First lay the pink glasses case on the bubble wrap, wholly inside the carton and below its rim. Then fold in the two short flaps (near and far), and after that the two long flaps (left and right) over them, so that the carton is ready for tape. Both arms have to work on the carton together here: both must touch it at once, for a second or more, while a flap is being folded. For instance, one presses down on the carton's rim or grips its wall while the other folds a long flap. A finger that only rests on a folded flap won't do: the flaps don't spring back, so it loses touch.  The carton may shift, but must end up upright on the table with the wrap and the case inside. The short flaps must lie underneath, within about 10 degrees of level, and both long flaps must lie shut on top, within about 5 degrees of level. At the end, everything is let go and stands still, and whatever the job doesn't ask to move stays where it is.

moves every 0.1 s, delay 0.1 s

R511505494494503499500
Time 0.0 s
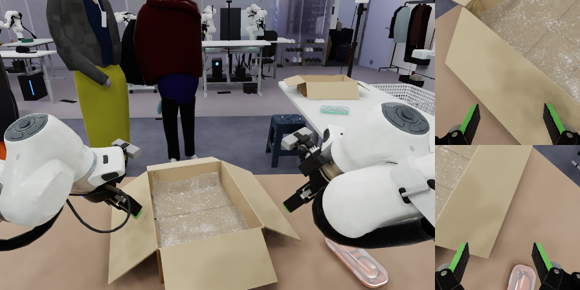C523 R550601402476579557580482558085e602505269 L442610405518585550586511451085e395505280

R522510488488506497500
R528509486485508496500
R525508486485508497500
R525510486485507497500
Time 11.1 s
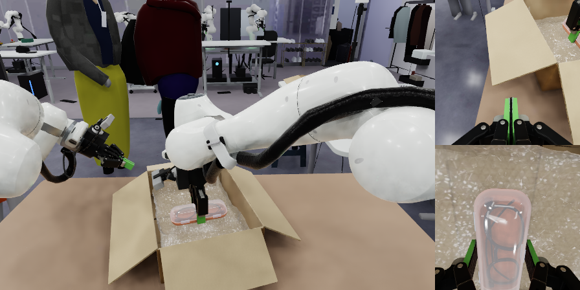C523 R487629423500600499472501596066e565535335 L429613469581558508510500401000e402543352

R500486499500500500516
R500465499500500500506
R500450498
R504441494499501502500
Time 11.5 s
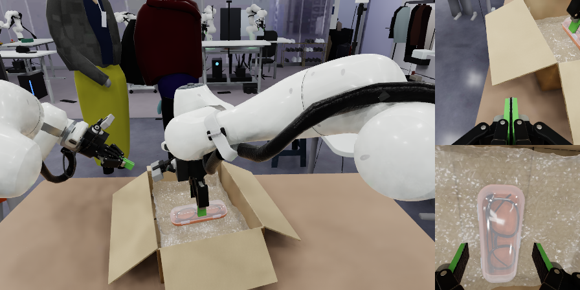C523 R487620423500600500472500596085e566532334 L429613469581558508510500401000e402543352

R507446490498501503500
R516467484498501507500
R522482478498502510500
R525492476498503512500
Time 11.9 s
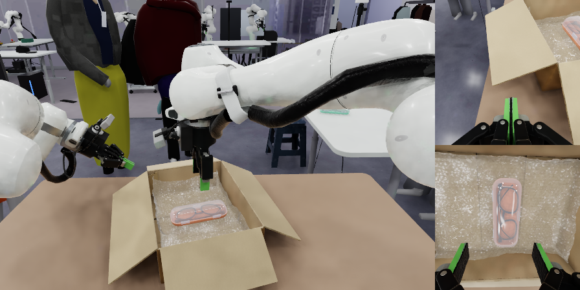C523 R491600419493600499474500597085e572524327 L429613469581558508510500401000e402543352

R524495474498503512460
R522499473498502513460
R525503474498502513460
R525502474499503513460
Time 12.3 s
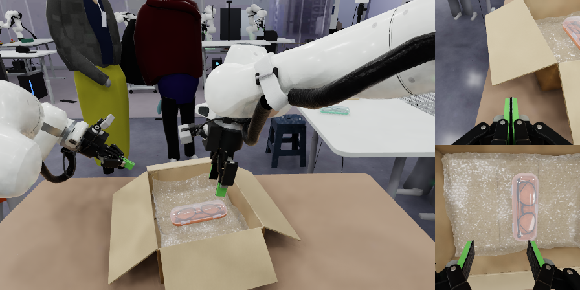C523 R501598409476597496479498598067e583512313 L429613469581558508510500401000e402543352

R524500474498503513460
R523501473499503512460
R525501474498502513460
R524500474499502513467
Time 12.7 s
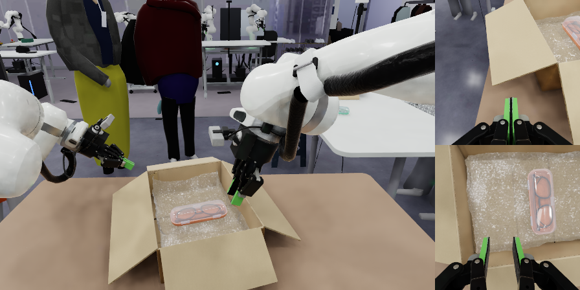C523 R512599399459591495484498599028e589507297 L429613469581558508510500401000e402543352

R524500475498503513478
R524500475499503512487
R524500474499503513500
R525500474498503513500
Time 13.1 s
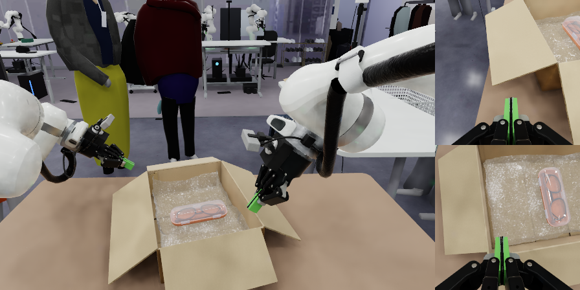C523 R522599389444583495489498599001e594505284 L429613469581558508510500401000e402543352

R524500474498502513500
R523501475498502513500
R523502476499503513500
R521511477499502513500
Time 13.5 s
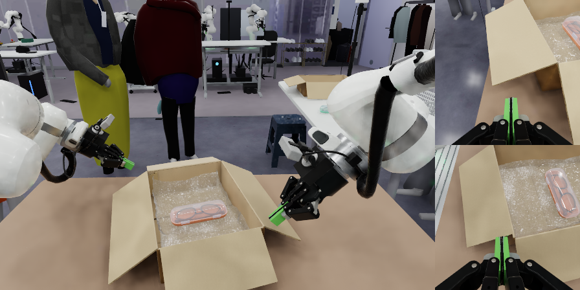C523 R533599379430571496493499600001e598505273 L429613469581558508510500401000e402543352

R518518480499501513500
R515521484499501512500
R509511492500501508500
R503510496501500505500
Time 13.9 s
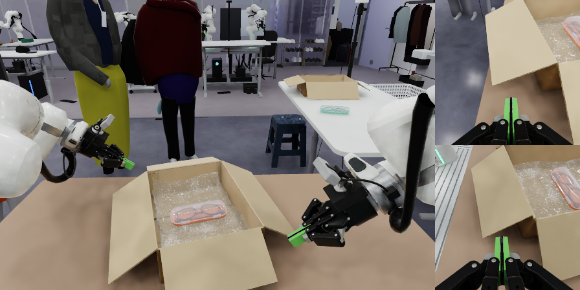C523 R540606371419559497496500600001e600505270 L429613469581558508510500401000e402543352

R500512498500500504500
R502516498500500504500
R502512499500500504500
R500508500500500503500
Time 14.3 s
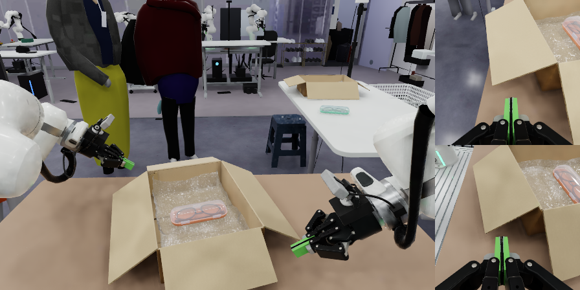C523 R542612370416554497496500600001e601505274 L429613469581558508510500401000e402543352

R500507499500500503500
R500506500
R500506499500500503500
R500506499
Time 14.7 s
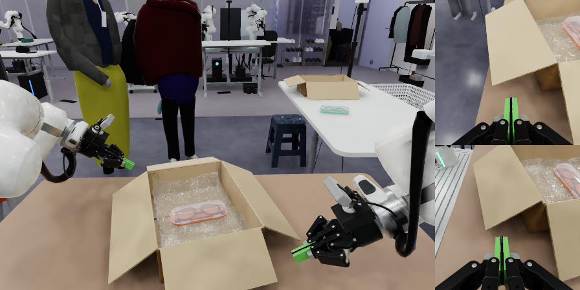C523 R542615369415552497497500600001e601504277 L429613469581558508510500401000e402543352

R500506500
R500502501
hold
hold
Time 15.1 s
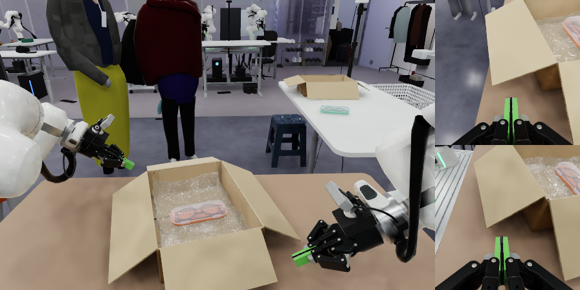C523 R542617369414551497497500600001e600504280 L429613469581558508510500401000e403544352

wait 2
R491513501501500501500 L507512500
R484526501 L515525501
R483531500 L517529501501500499500
R479523501 L521522502
R474516502 L523515502
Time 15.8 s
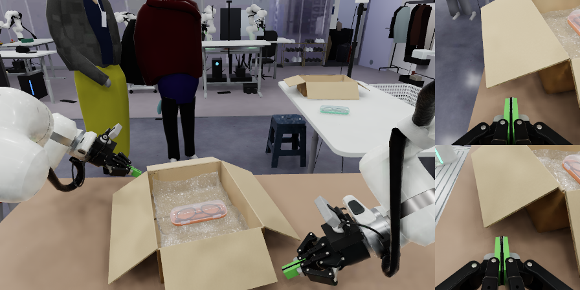C523 R537626369413550497496500600001e598505288 L434622469582557508510500401000e405546353

R478513500 L520511502
R481507501 L519507503
R481499502 L517500502
R484489501 L513489500
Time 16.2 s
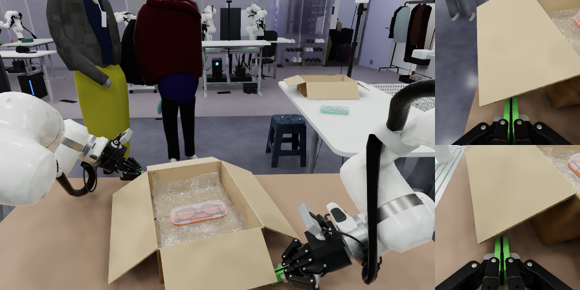C523 R528630369413550497496500600001e596505293 L443625470582557508510500400000e407548354

R493481503 L506482498
R504473499 L497474501
R504474489 L496475503
R503475486 L499475504
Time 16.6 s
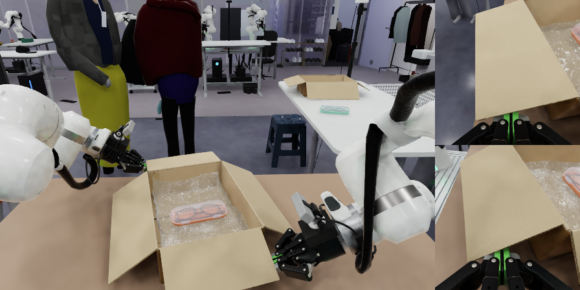C523 R525622369413550498497499600001e597505287 L445618470582557509510500401000e407545352

R503471490 L500473501
R502469495 L500471496499500503500
R501468498499499499500 L501471492499500504500
R499468504499499497500 L504472486499500505500
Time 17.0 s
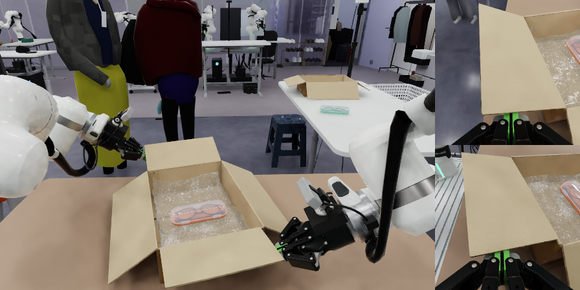C523 R526611366413550497497499600001e600505274 L445606471581558508510500401000e407541350

R498467510500500495500 L505475481500500505500
R495470516500500494500 L506479476500500505500
R494474520500500493500 L508482474500500504500
R492479526499500493500 L509486471499500504500
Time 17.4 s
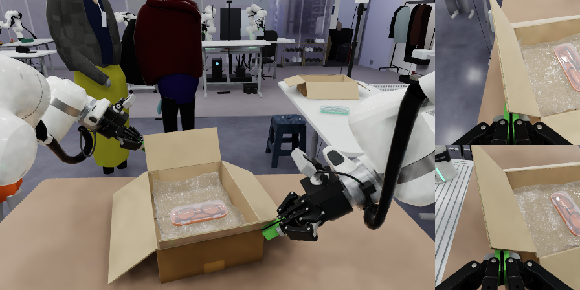C523 R525598371417556497496499600001e601505268 L447596463577563508510500400000e408532342

R491482529499500494500 L508488470499499505500
R494491519500500496500 L505494481500499504500
R494494520500500496500 L505498480500499503500
R493495525500500494500 L507502475500500504500
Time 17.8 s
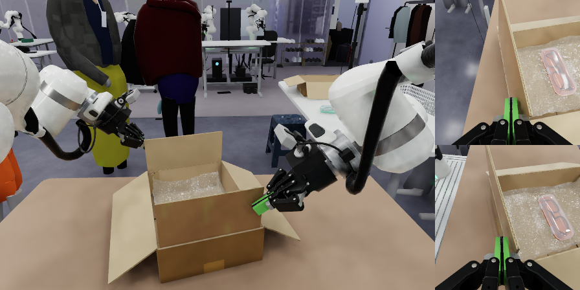C523 R521591380421561497496500600001e599505275 L451591454574567507510500401000e410523332

R492495523500500495500 L507499478500500504500
R492502524500500496500 L507502477500500504500
R493506526500500495500 L505512476499500504500
R492503524500500495500 L506510479
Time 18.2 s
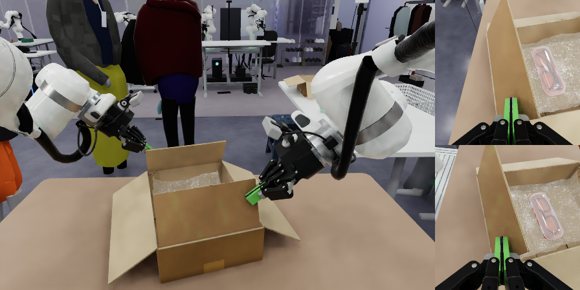C523 R518591389425566498496499600001e597504282 L454592445570571506510499400000e410518325

R491510522499500495500 L506510481501499503500
R494517521500500494500 L503517481500500504500
R494515519500500495500 L505516483
R493517516500500496500 L505514488
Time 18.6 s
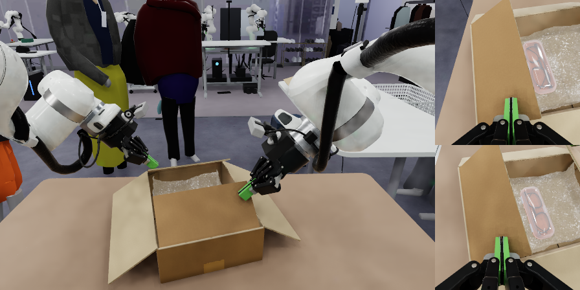C523 R515596399430572497496500600001e593505292 L456597438567574507510500401000e409515320

R496519511500500496500 L501516492500500502500
R496521510500500496500 L502519492
R496519508500500497500 L503515494501500503500
R500510503 L500510497
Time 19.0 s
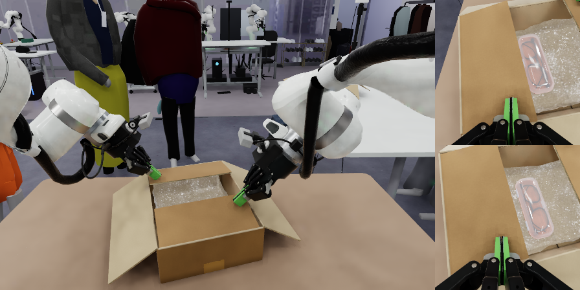C523 R513604403434575497496500600001e591507300 L458603435565575506510500401000e410514319

R499506500 L500508497
R513491505 L487491493500499499500
R526476511500498501500 L474477489
R535478516499495505500 L466480482501497495500
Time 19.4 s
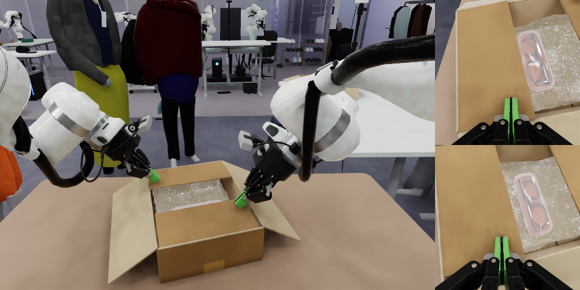C523 R516604405434575498496500600001e591508303 L455603433565576508511500401000e408514317

R533494517498492509500 L469496478501496492500
R523508516498493508500 L478510481502496492500
R521505518499493508500 L478507482502495492500
R523500517499493509500 L476503481502495491500
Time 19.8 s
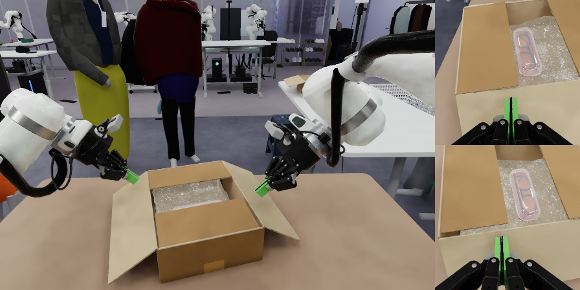C523 R528602412428568490487501599001e594509309 L443601426572569512517500401000e400509309

R525503516498493509500 L476506480502496492500
R526509517498494508500 L477509482502496492500
R523509516499494508500 L477511484502496491500
R522508514499495508500 L477513484502497492500
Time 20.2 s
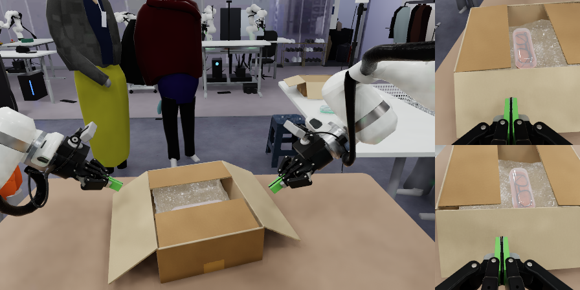C523 R538604419422559482478500597001e596514321 L433603420578559519524500403000e395508304

R525513512498496508500 L477515486502498493500
R521514510499497506500 L481515490502499494500
R519515508499498506500 L480519490502499494500
R512508505499499504500 L489511494501500496500
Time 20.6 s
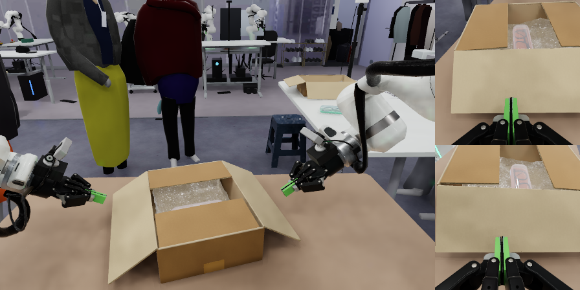C523 R548610423417551477473500596001e600521331 L423609414583551523527500404000e393508305

R508506503499499503500 L494508497501500498500
R507506503 L493510497501500498500
R510510503499500503500 L490513496
R510508502 L492510496501500497500
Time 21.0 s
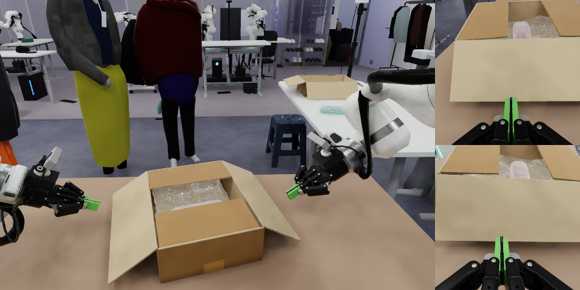C523 R552614425415547476472500596001e602524335 L419614413585547524528500404000e393509308

R506504502 L496506498
R504503502500499501500 L496506498
R504504501 L496506497500500499500
R506506501499500502500 L495505497
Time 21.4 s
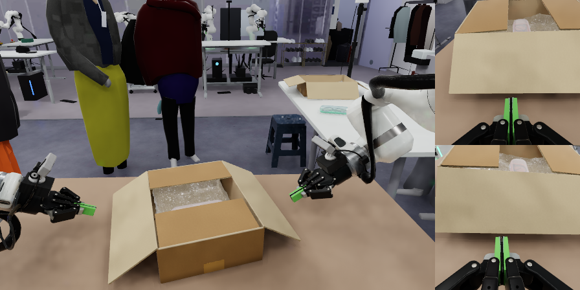C523 R554617426414545475472500596001e603526337 L417616412586545525528500404000e394510311

R506504501 L495507497501501498500
R504501501 L497504498
L499502499
hold
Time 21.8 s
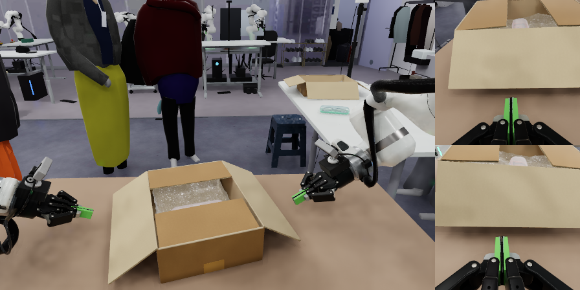C523 R556619426414544475473500596001e604528339 L415618412587543524527500404000e394511314

hold
hold
hold
hold
hold
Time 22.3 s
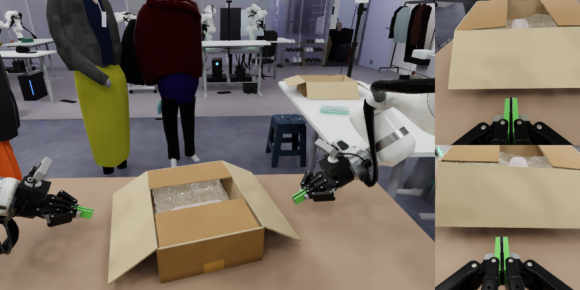C523 R556618426414544475472500596001e604528339 L416618412587543524527500404000e394511314

hold
R493513498 L507514502
R486526496 L515526503
R486527496 L515527505
R482519496 L518521507
R479513495 L520515508
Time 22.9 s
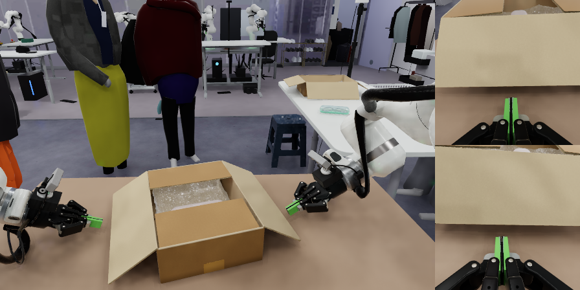C523 R551627425414544475472500596001e603530341 L421626412587544524527500404000e398514319

R475511493 L524514507
R478507495 L522508508
R488498498 L512499507
R493498498 L508499504
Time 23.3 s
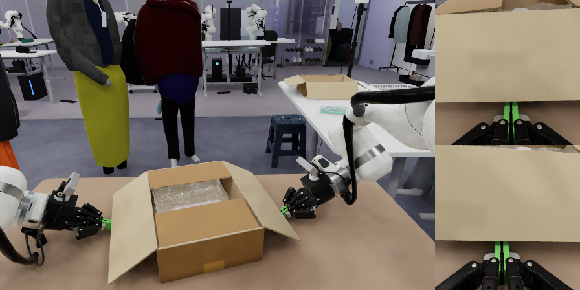C523 R543630422414544475472500596001e600530341 L429630415587544524527500404000e401515322

R498494499 L501493501
R503489501 L496486500
R508479502 L491477498
R509475501 L490473496
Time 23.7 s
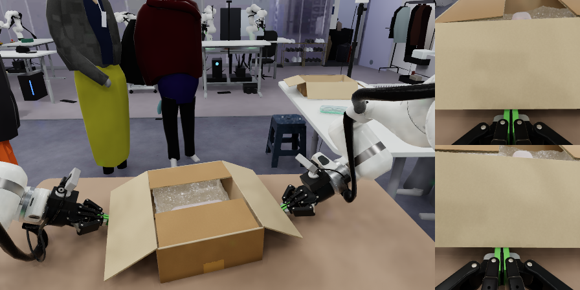C523 R543627423414544475472500596001e600528339 L429626415587544525527501404000e400514320

R507473501 L492472497499500501500
R506474501 L495472498
R503474500500500499500 L499472499499500502500
R502473500500500498500 L501473499
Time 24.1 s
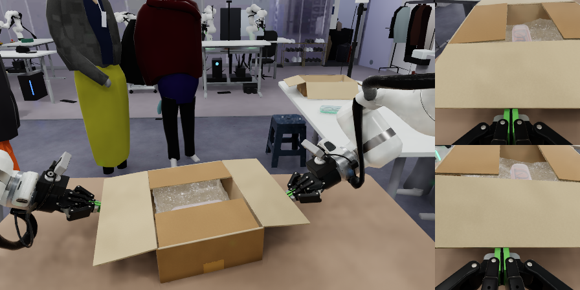C523 R546616423414544475472500596001e601525336 L426615415586544524527500404000e395510311

R498473498 L504472500499500502500
R495473498501500498500 L505472501499500502500
R493475497 L509473502499500503500
R491475497501500498500 L511474503
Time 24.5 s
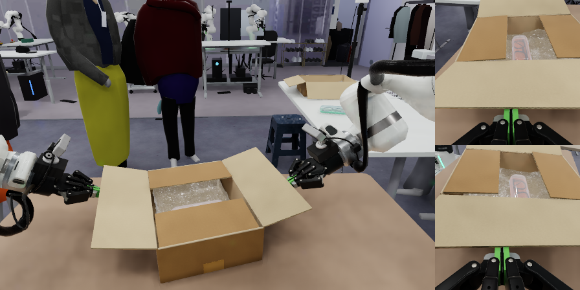C523 R545605423415546476472500596001e601521331 L428603415585547524527501404000e392507302

R487474495500500497500 L518472505499500503500
R483472494500500496500 L523468507498500504500
R475471493501500496500 L531469509498500506500
R471473492502500496500 L534475510498500505500
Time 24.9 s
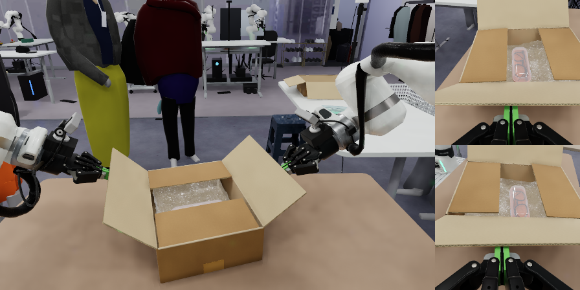C523 R539593421417550475472500596001e599517325 L436590417583551523527500404000e391506296

R469481491502500496500 L535485510498499505500
R470487491501501496500 L534489511499499504500
R477492493501501497500 L526494509499500503500
R476496493501501497500 L526499509499500503500
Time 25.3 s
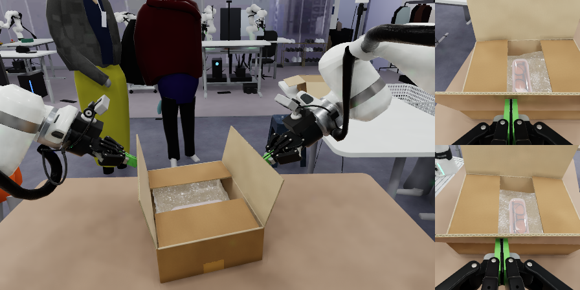C523 R527585418420555476472500596001e595513319 L450584421579556523527501404000e393506295

R472498492501500496500 L529503510498500504500
R473499492501500497500 L529503509499500503500
R474503493501501497500 L528508510499500503500
R476507493501501497500 L526513510499499503500
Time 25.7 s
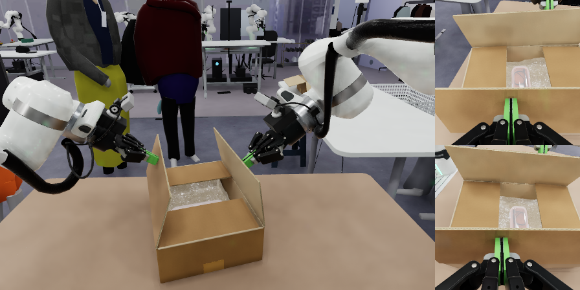C523 R516584415422558477472500596001e592512316 L461584424577560522527500404000e398507300

R475508493501500497500 L527513509499500503500
R474512493501500496500 L525517509499500503500
R477516494501501497500 L521520508498500503500
R479517495501501497500 L520520507499499503500
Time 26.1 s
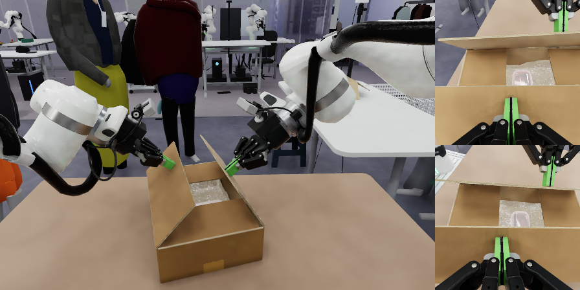C523 R506588412425562478472500596001e590512315 L471591427574564521527500404000e403508305

R481518496501501497500 L516517506499499503500
R487518497501500497500 L508514504
R488520497501500497500 L506514503499500502500
R490514498 L506511503
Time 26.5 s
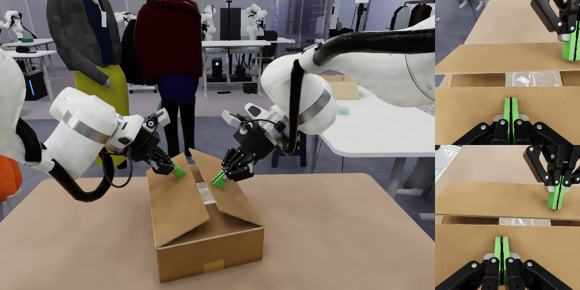C523 R499596410427565478472500596001e587513316 L476598428571567520527500404000e407510309

R495510499501501498500 L505509502
R497510499 L503508502
R496512499 L502509502500500501500
R496510500501500499500 L503507502
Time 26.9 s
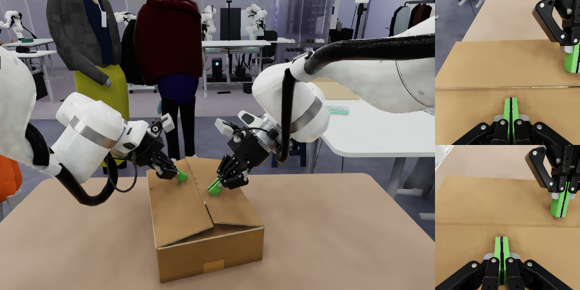C523 R497600409429567479472500596001e586514317 L477601429571568520527500404000e409511311

R498507500 L503505501
R498507499 L502507501
R499508500 L501508502499500501500
R499508501500500499500 L501507501
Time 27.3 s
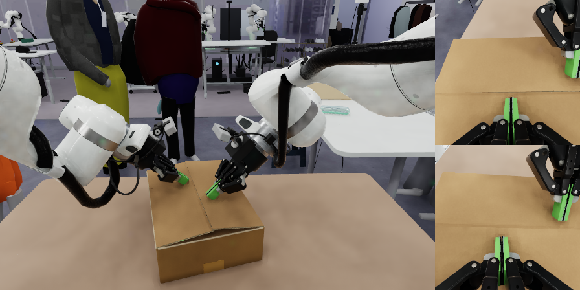C523 R496603409430568480472500596001e585514318 L478604429570569520527500404000e410511312

R498505500 L502503501
R498501500 L501501501
hold
hold
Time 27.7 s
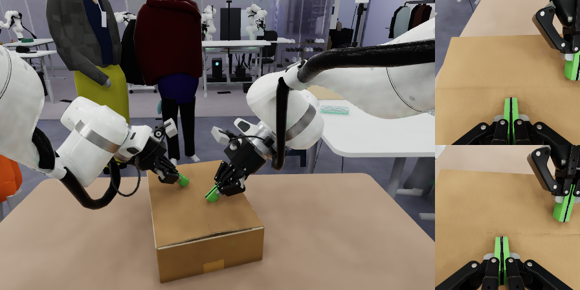C523 R495605409430568479472500596001e585515319 L478605429570569520527500404000e410512312

hold
hold
hold
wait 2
R506485501500500500540 L495485498500500500540
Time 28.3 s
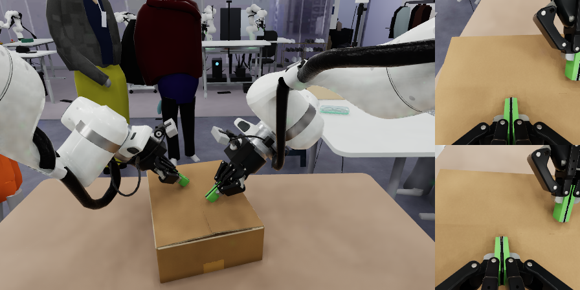C523 R495605409430569480472500596001e585514318 L478605429570569520527500404000e410512312

R511469503500500500540 L490469497500500500540
R519460504500500500540 L481461493500500500540
R524466505500500500540 L476467491500500500540
R525474506500499500540 L474474491500500500540
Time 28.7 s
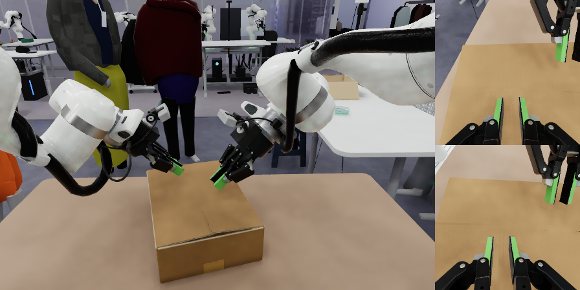C523 R501593411430569481473500596027e588512315 L473593428570569520528500404027e405509307

R525472506499499500540 L475472491500500500540
R525469506499499500540 L474471491499501500540
R526470506500500500535 L474471490499501500535
R515483503500500500526 L485483494500500500525
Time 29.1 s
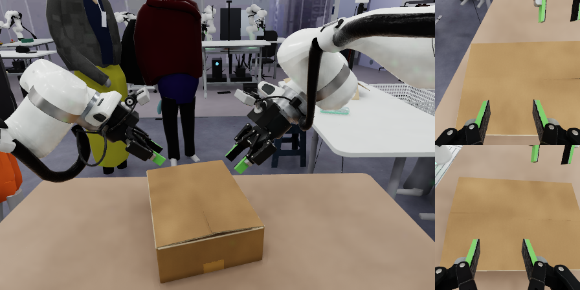C523 R511581414430569480472500596064e590511313 L463581425570569520527500404064e399507300

R504495500500500500517 L496495497500500500516
R497503499499499500507 L503505499500500501506
L501502501
hold
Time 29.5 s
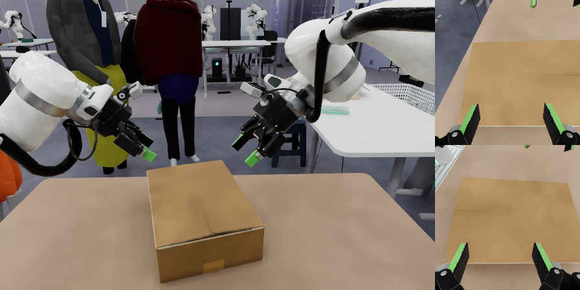C523 R513579414430569480472500596085e591511312 L460579424569569519527500404085e397506298

hold
hold
hold
hold
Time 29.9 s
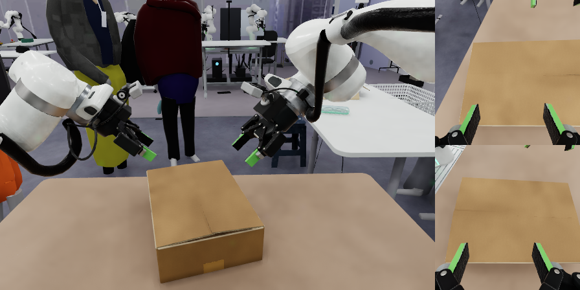C523 R513579414430569479472500596085e591511313 L460579424569569520527500404085e397506298

hold
hold
hold
hold
